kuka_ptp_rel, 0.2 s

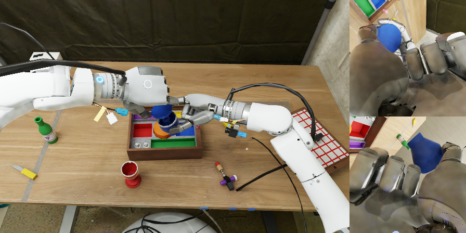R joints -48 -44 -14 -115 16 -4 47, 436 -1 298, -45 76 -46, -89 -40 22, 51, tips -69 -134 229, -67 -200 230, -31 -147 129, -10 -149 125, 9 -156 118. L joints 12 63 33 -129 32 -34 -31, 450 28 358, 49 -6 -87, 35 -90 26, 54, tips -56 134 220, -58 203 221, -20 149 122, 1 151 118, 20 157 110. Camera 26 -13 889, 59 0 -80, -1 -100 0

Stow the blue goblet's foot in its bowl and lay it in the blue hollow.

R: GRIP(5.0)
L: PTP_REL {A1 0.75, A2 -0.07, A3 0.13, A4 -0.26, A5 0.98, A6 0.24, A7 0.49}
L: GRIP(9.2)
